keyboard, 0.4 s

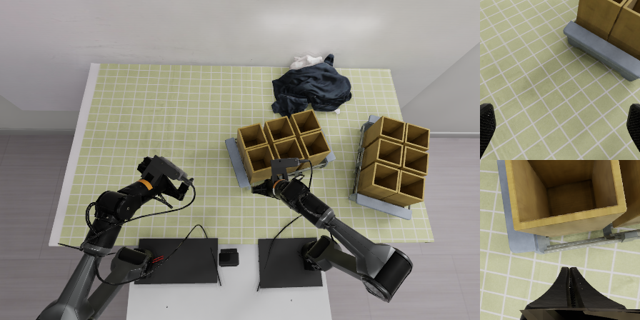R 125 838 221, -18 92 35, 98 14 14, 0. L -160 733 232, 40 71 58, 82 1 -57, 99. Camera 982, 4 94 35, 100 -4 0

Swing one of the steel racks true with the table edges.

R> a33 f21 s5 k1 e2
